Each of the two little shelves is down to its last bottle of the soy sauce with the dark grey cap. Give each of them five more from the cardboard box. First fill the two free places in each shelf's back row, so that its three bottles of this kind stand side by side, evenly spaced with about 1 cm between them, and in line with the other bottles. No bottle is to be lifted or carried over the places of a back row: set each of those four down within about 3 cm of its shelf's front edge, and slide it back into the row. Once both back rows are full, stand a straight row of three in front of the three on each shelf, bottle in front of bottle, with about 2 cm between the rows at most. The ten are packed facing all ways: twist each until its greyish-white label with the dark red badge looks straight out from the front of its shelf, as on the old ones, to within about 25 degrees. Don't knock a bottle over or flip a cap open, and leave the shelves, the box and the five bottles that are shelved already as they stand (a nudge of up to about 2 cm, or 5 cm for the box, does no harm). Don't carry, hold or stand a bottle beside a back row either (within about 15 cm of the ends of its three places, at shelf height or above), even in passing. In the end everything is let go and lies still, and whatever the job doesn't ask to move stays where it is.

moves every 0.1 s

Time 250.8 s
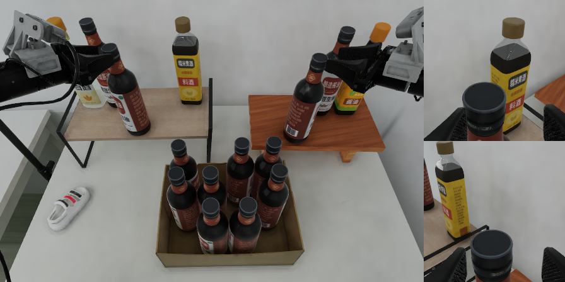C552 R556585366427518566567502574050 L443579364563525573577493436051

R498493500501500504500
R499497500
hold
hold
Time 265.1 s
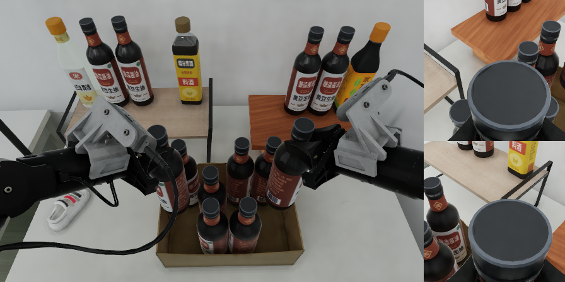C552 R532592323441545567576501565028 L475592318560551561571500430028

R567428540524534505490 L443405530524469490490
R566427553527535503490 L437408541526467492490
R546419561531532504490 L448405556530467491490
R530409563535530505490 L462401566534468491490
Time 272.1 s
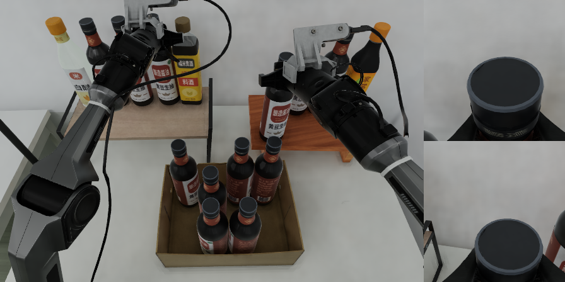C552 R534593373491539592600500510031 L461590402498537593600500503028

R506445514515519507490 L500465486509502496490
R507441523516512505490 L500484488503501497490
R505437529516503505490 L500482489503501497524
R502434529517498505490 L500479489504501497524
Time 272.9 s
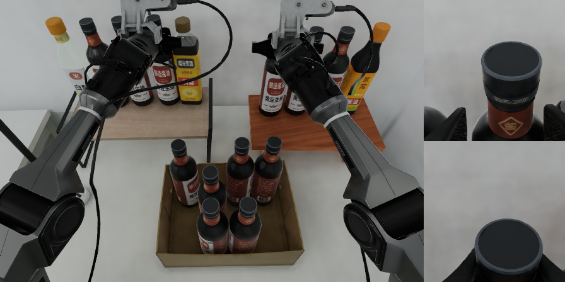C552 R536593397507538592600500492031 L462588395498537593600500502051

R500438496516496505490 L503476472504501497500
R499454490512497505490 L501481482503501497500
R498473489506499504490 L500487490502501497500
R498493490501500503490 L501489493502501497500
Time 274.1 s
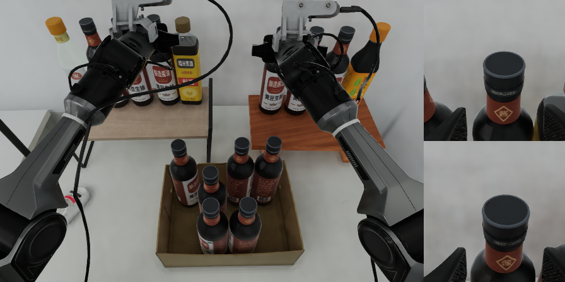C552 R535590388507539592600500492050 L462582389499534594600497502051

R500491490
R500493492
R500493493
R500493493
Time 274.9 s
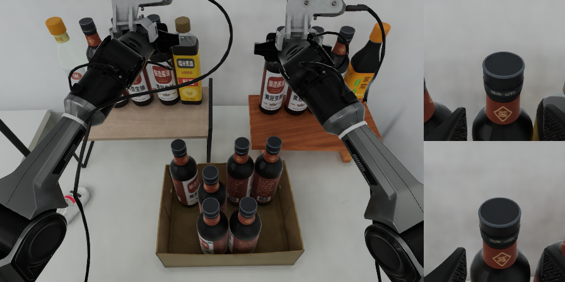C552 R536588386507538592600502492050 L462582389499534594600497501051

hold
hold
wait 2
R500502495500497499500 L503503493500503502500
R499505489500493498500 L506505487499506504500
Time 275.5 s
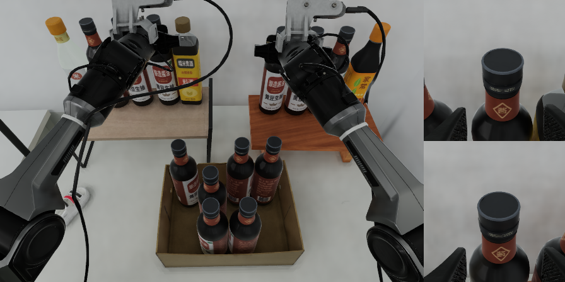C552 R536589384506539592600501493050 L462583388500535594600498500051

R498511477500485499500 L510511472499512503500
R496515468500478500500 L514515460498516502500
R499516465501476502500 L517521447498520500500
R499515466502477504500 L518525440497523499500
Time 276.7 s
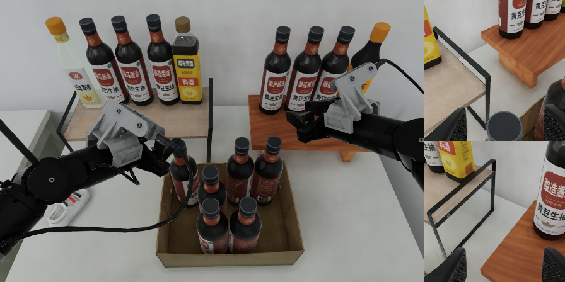C552 R539605347446544572581503559050 L475604328559545567576498435051

R484523449501465510500 L529535423490530498500
R480528455501467508500 L531536420489531498500
R480525469500475507500 L530534428490528499500
R482519479499482508500 L529532436491525501500
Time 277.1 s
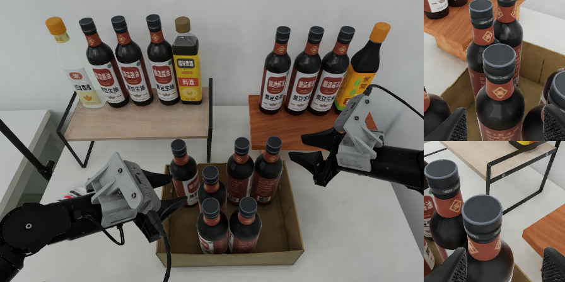C552 R538615333430547554560498580050 L480612305574548548555500416051

R484507489498489511500 L525526455493519501500
R486499495497493513500 L521522470493513501500
R487494499496495515500 L516517483492508500500
R486492500495496515500 L512514491491505499500
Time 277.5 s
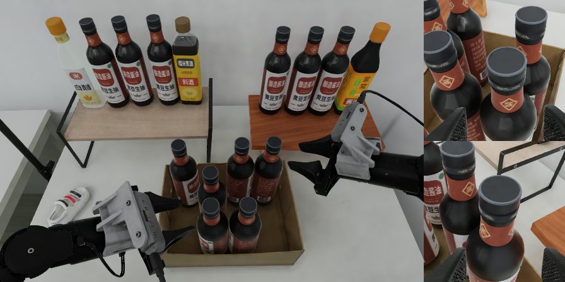C552 R538618331429548551556495583050 L483616296578549540544503410051

R486492500495496515500 L510512495490503499500
R486492500495496516500 L510511496490503499500
R487492501495497514500 L510511496490503498500
R490492501497498512500 L510511496490503498500
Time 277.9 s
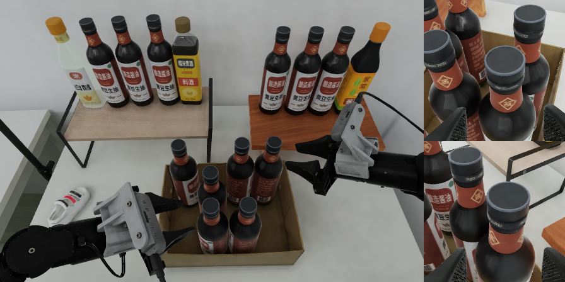C552 R536618331424545548554501584050 L484617296578549539544502410051

R493492501498499509500 L509510496491502498500
R495493501499500507500 L507508496492502499500
R497495501500500504500 L504504497495501499500
R499497500 L502502497
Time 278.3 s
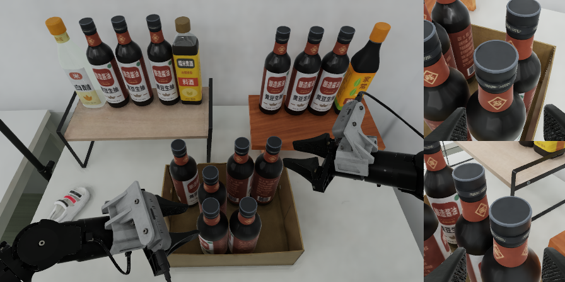C552 R534616331422540547554506584050 L485619295579551534542496409051

hold
hold
hold
hold
R495507506501496496500 L507507505502500501500
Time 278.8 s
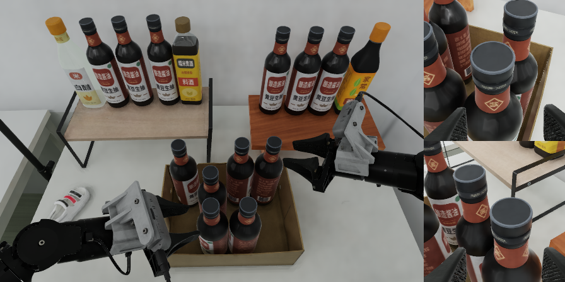C552 R534616331421540547553506584050 L486619295580550534542495409051

R490514513503493491500 L514513510504500502500
R482520518504488488500 L522518515506500503500
R477522521504486486500 L526519517507500503500
R480517518503489489500 L522514514506500502500
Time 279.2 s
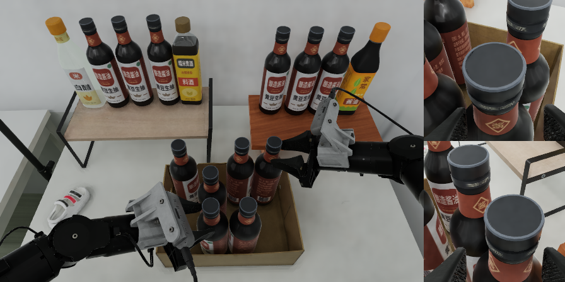C552 R528623336419547536542501591050 L493625299578552535541499409051

R485511513503493493500 L516508510505500501500
R492503507503497496487 L509502505503500500487
R497498505504500497487 L505498502503501500487
R499496504504501497468 L502497499503502500468
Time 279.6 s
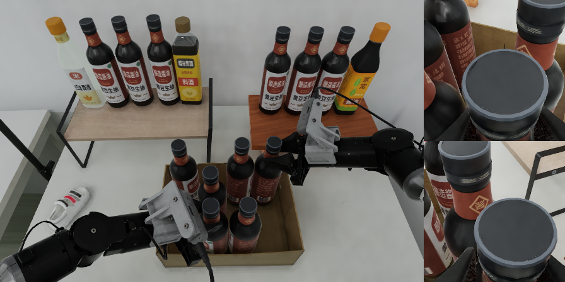C552 R525626338419549533538500593034 L496628301577552536543499410037

R499495504504501498474 L502496499503502500475
R498474504506508502484 L503477502506501496479
R496453506509516506485 L503459506509499493481
R501456508509528506485 L501453508510496492482
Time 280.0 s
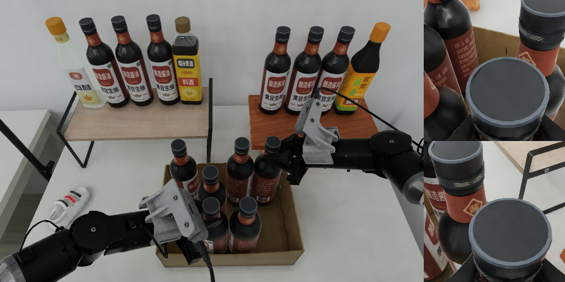C552 R525626338423550539546501589028 L496627302578551537543500410030

R506459510510537505490 L499448510511494492484
R511455513514541503490 L496434514514490489485
R517452517517542502490 L493420518517486486485
R519444519521536503490 L491408515518486483490
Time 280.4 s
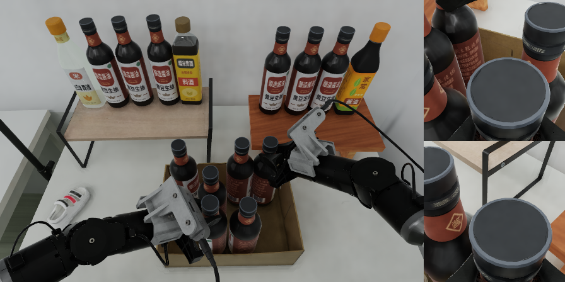C552 R524626339443551564575500567028 L495623302575551542549501413029

R520436521525531503490 L490401512518487481490
R517436518524521502490 L483395511518487481490
R513436515523514502490 L477390511518486481490
R513451513520509499490 L463384520519482482490
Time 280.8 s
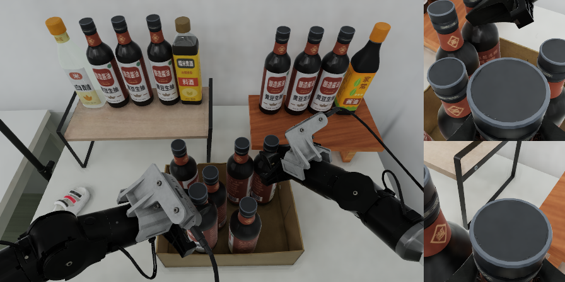C552 R525626340453551573584500554028 L491613302570552549557501418029

R512464513518507497490 L452378527521479482490
R512478512514505495490 L444382538522478484490
R512491510511504494490 L439389545522477486490
R511490510511504494523 L437402552523477489490
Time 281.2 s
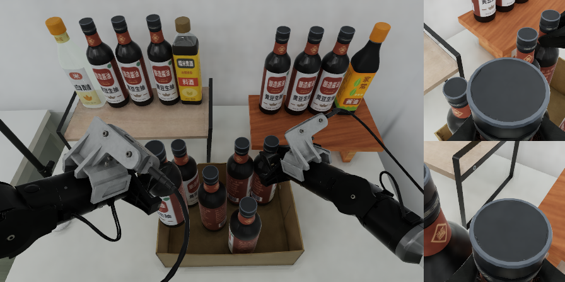C552 R525626339455550574585500553031 L473594313554552566577500436029

R512488510511504494523 L438412555523477491490
R511491509509501494516 L440421560523477493490
R509491509508498494500 L441424563524477494490
R505490506507489496500 L441420567526476495490
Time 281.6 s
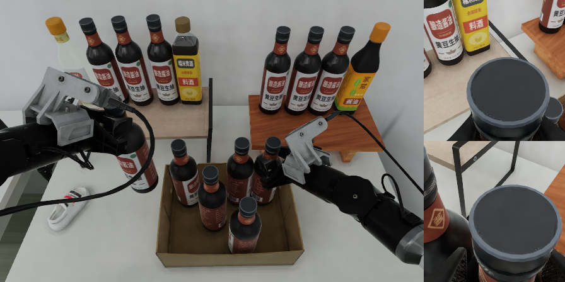C552 R526628339454552572584499554050 L457589330541553574588500452029

R502490504506481498500 L441414568529475495490
R499487502507471500500 L443409567530475496490
R496485501508464502500 L445404564531475497490
R496487498508466501500 L445402560532475498490
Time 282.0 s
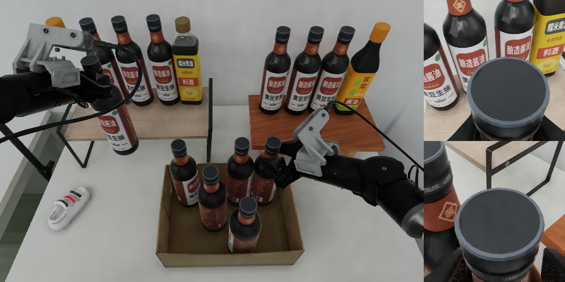C552 R526628339435549558568503574050 L442585353524552582596501472029

R496491496507471501500 L445401556534476499490
R498493496505482499500 L451406548534479500490
R499493498504491499500 L456409541535482501490
R500494498503496498500 L467412525534487502490
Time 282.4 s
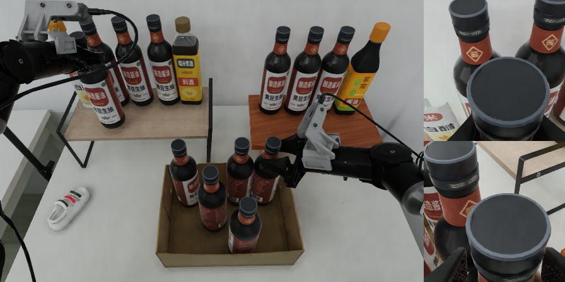C552 R525627338421545542548502588050 L427587377505552585600501494029

R500494499503498498500 L477410513534490503490
R500495499503498498500 L486425502529494504490
R500495499503498498500 L491439497524497504490
R500495499502498498500 L494454495518498505490
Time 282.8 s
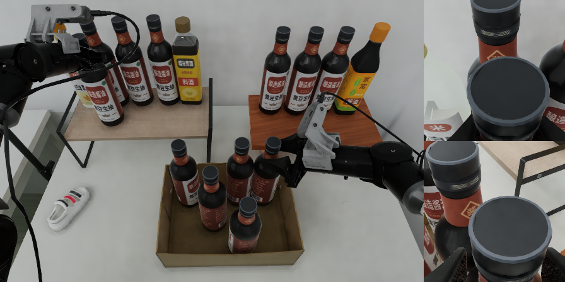C552 R525626338421545542547500588050 L424591383501552586600501499029

R500496499 L494472496511499505490
R500497499 L494470496511499505524
L494468495512499505524
L494464485511499505517
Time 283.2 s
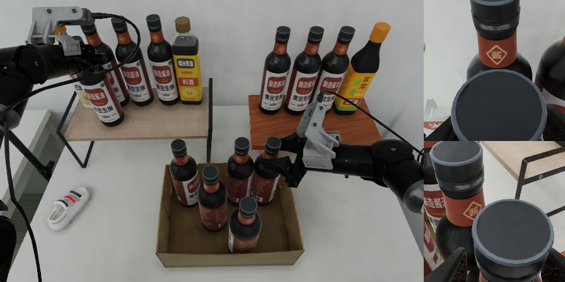C552 R525626338421546541546499589050 L424593382501553585600501498050

L494457475511499504500
L494451467512499504500
L494447463512499504500
L494453472512498504500
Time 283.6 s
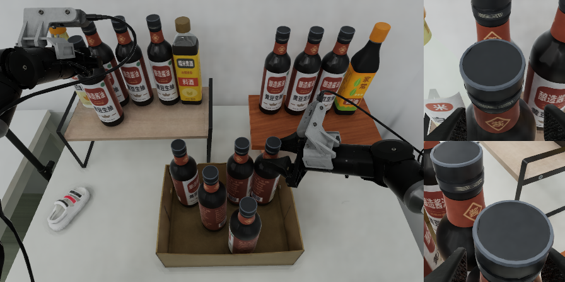C552 R525626338421546541546499589050 L425589375502553585600501498051

L493460483511498504500
L493465490511498504500
L492468493511498504500
L492467493512498504500
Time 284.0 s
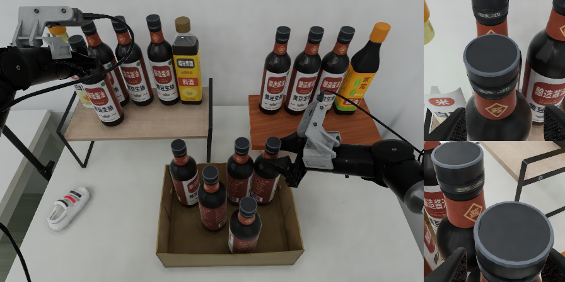C552 R525626338421546541546499589050 L425587373502553585600501497051

L492466493512498504500
L493470495511498504500
L495478498508499503500
L497489500504499502500
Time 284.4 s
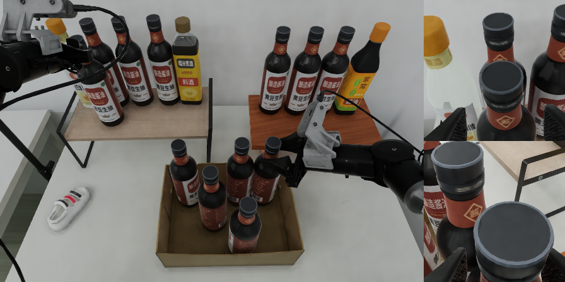C552 R525626338421546541546499589050 L424580371499545589600504499051

L498496501
L499498501
L500498501
hold
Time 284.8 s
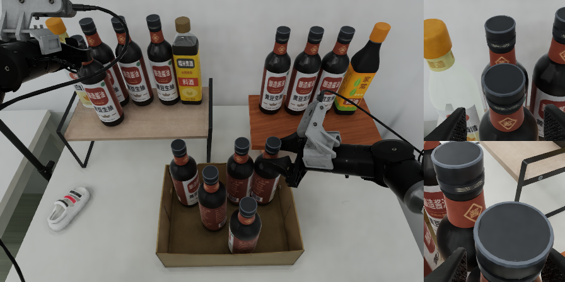C552 R525626338421546541546499589050 L424580371499545589600505499051

hold
hold
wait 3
R501501501500502501500 L507505494499502497500
R501501502499504502500 L514509487499504495500
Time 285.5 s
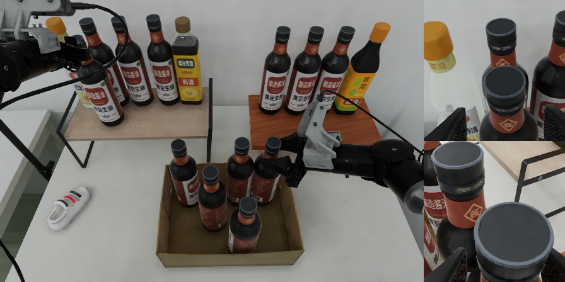C552 R525625338421545542546499589050 L424580371499544590600504499051

R500501502498503502488 L529520474498512495500
R500503502498503502488 L543528464497519496500
R499503501498502501468 L557535454495525498500
R498504501499501501474 L565540448494529499500
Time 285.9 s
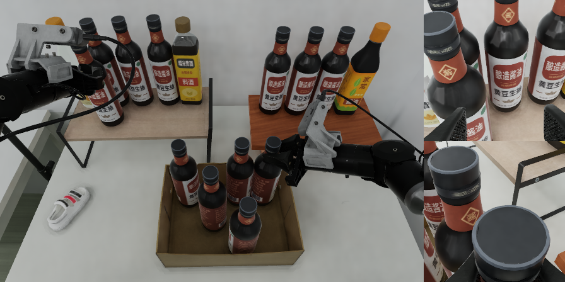C552 R525625338421545543548500588029 L433586361514547587599500484051

R496484502503501504485 L570544443493532499500
R495463504507501507485 L572547440492533499500
R497454505508506506486 L573547438491534499500
R499444507509510505490 L573548437491534499500
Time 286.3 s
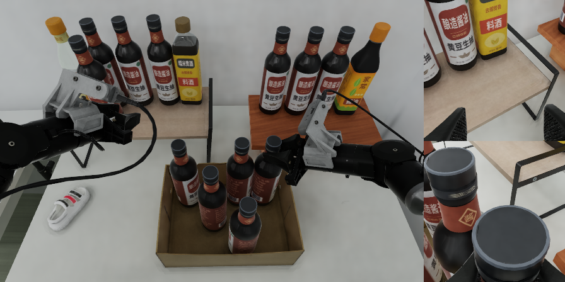C552 R525624339423545545550500586028 L456599340544551574586500449051

R505421510511520505490 L571547437491534499500
R511401513513527506490 L570546437492533499500
R516385513516532508490 L563542441493530500500
R519377513519533510490 L557539445494527501500
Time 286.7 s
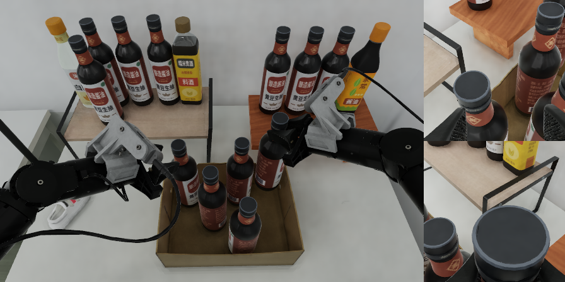C552 R527609341434545560566497575028 L474610323562554557568500426051

R522378513522532511490 L543531458494521501500
R526377514527532512490 L533526468494516500500
R535389521529532511490 L521519479493510499500
R543395529532533510490 L514515485493506499500
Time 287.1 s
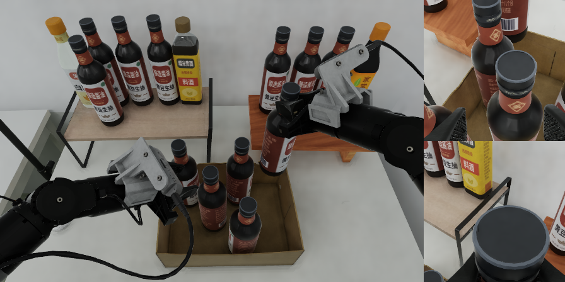C552 R531591344455544577586498551028 L483615314569554547554504416051

R547405535532533508490 L510513489492505499500
R546410539533531506490 L509514489492504499500
R547417543532531503490 L508514489492504499500
R547422543530530500490 L508514489491504499500
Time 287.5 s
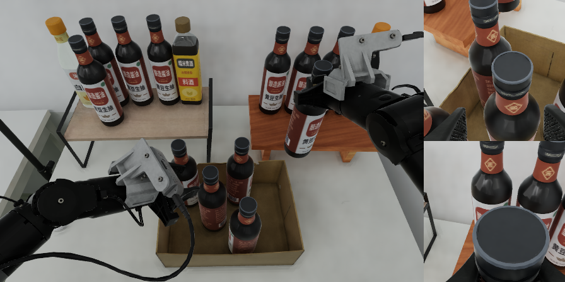C552 R548589356491544589599497511028 L484615313570554546554502416051

R552418544529532498490 L507513490493504500500
R556415544529533496490 L506510492494503500500
R553417540529530494490 L503506495497502500500
R550422535529527492490 L502503498
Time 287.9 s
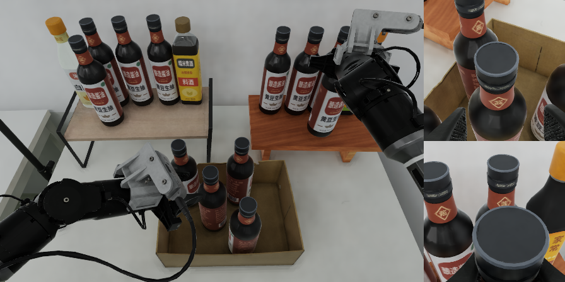C552 R565588371531543585594498467028 L486618311571556542552498414051

R537429525527517490490
R525432517525508488490
R511447512520500487490
R503459510516496487490
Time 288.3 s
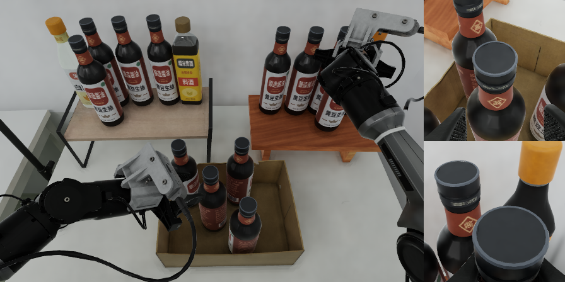C552 R572594378544543579588498452028 L486618311571556541552497414051

R501468508512495488490
R501474509509495488490
R501469508510495488524
R501467507511495487524
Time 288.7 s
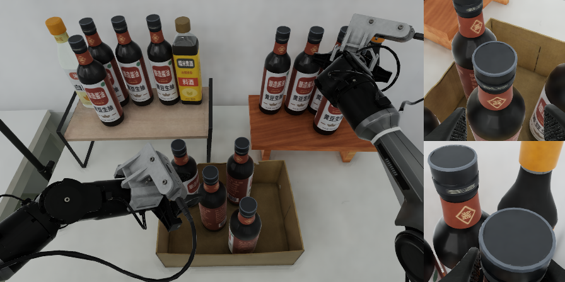C552 R572596378545544578587498451041 L486618311571556541552497414051

R497462497510495488516
R493458486510496488500
R491455479510497488500
R491454476510498489500
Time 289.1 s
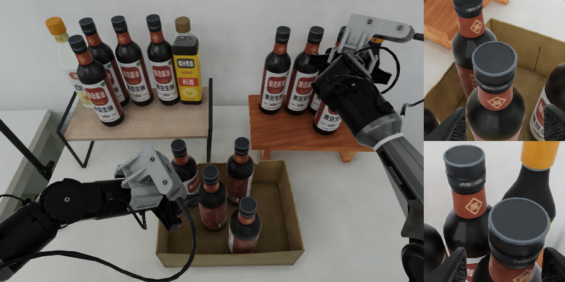C552 R569593373544544579588499452050 L486618311571556541552498414051

R498459485509498488500
R503464494509498488500
R505468501509498488500
R506470503509498487500
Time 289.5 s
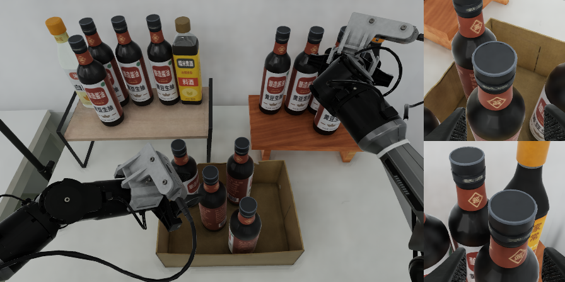C552 R567591369544544578587500451050 L486618311571556541552498414051

R506470504509497487500
R506469504509497488500
R505471504509497488500
R504476504507498489500
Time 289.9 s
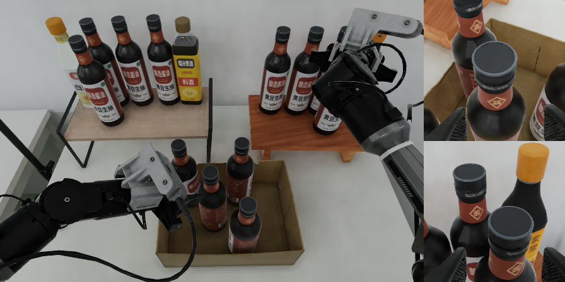C552 R567587370544540581588499453050 L486618311571556541552498414051

R505482503505499491500
R505489502503500493500
R504493501502500496500
R502496500
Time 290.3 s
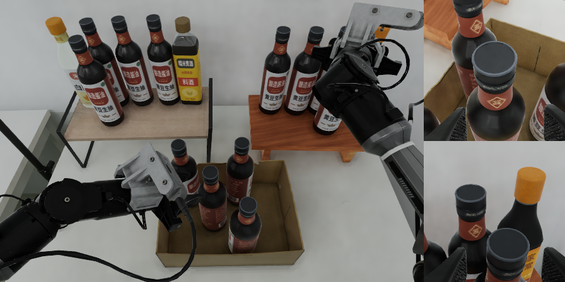C552 R568583371545533583589495454050 L486618311571556541552498414051

hold
hold
hold
hold
R494505496501497504500 L507507505501500501500
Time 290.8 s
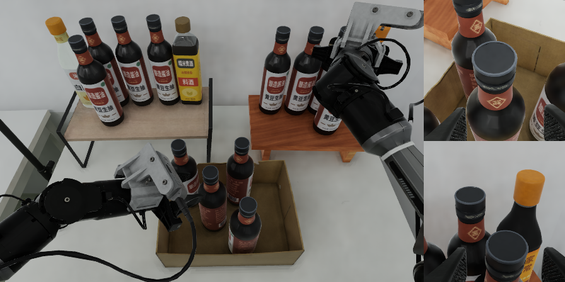C552 R568583370545532583589494454050 L486618311571557541551498414051

R486508493502493508500 L514514510502500501500
R475516487501482508500 L520519517503500501500
R466522483499472507500 L523520521504499501500
R457526480498464505500 L519514518504499500500
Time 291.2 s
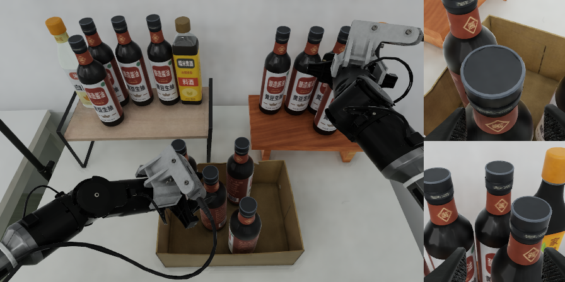C552 R561588365525535590596499473050 L493625316571557541550500414051

R452526478499459506500 L515508513503499500500
R457520481501464506500 L508501507503499499487
R464512485503470507500 L504497503502500499487
R473506491504479507500 L501494502502500499468
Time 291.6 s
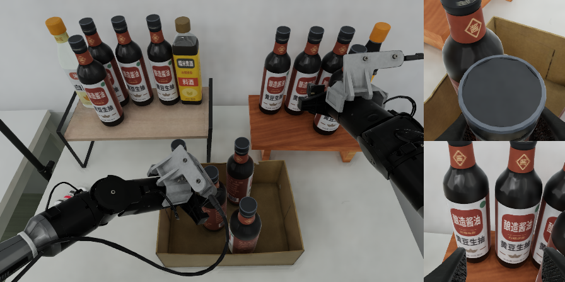C552 R550596357489538592599500511050 L495628318570557543552500415037

R479502494504483508500 L501495500502501500474
R481504494502486508500 L500467509508493495480
R482506494500486508500 L498440517514486490482
R479508492499484509500 L499439517515483488483
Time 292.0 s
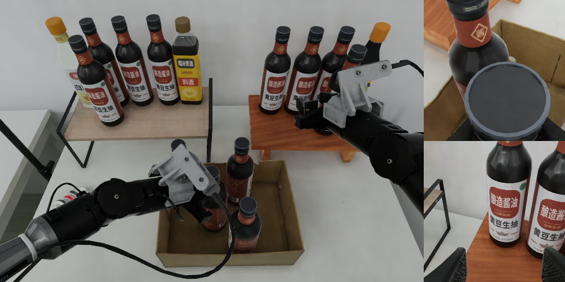C552 R544601353472540587595501531050 L496627319567557547557501418029

R477509490498482510500 L499437517518483486485
R467512484498475512500 L503435514518487485485
R459513480498469513500 L505434511518490484485
R451512474499462513500 L507436508516492484490
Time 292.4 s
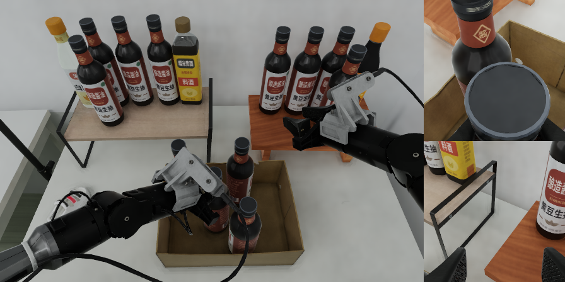C552 R536606346447541574582502558050 L497627318564557552564500423029

R447510470500457514500 L508438506516493485490
R451513471499458511500 L505442508514494487490
R465505481498472512500 L505443509516492488490
R468504482498475510500 L505448509514492490490
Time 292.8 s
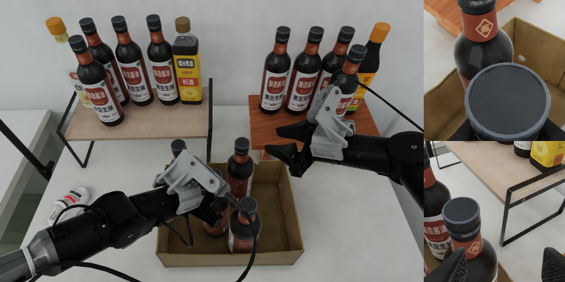C552 R525613337424543548553499585050 L497627317559558556570499428029

R473501486498480510500 L502451511515487492490
R474501487498481509500 L500453513515484494490
R479495493497487511500 L500452515516482494490
R482489497496492513500 L500450517517482493490
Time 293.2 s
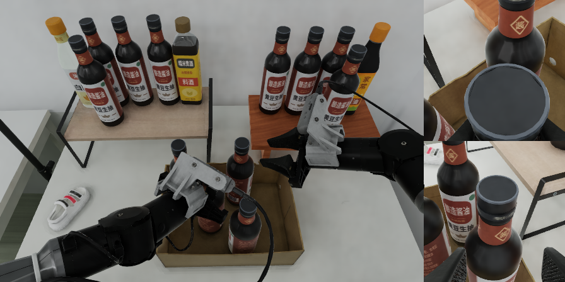C552 R523618333420548536539495592050 L494627319543558569584503446029

R484485499495496515500 L501463513515490495490
R485484500495497515500 L502475509512497497490
R485483500495497515500 L501484507510500500490
R485483500495497515500 L499494506507501503490
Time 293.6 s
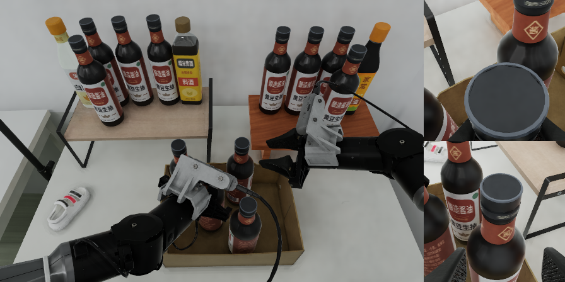C552 R522618333419548535537496593050 L494627320538556573588503453029

R486483500495498515500 L499493506507502503524
R488482502497500514500 L498491506507502503524
R491483503498501511500 L499492504506508502517
R494485503499502509500 L500493503506515502500
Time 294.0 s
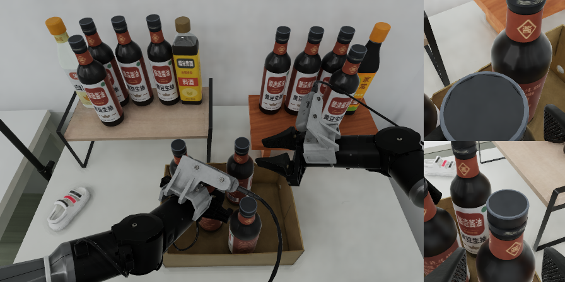C552 R520616333415542531535502594050 L495627319541556571586502449051

R496489502500502507500 L502491501506520501500
R497493501499501505500 L503488500506521500500
R499497500 L503485501507518499500
L503484502508514498500
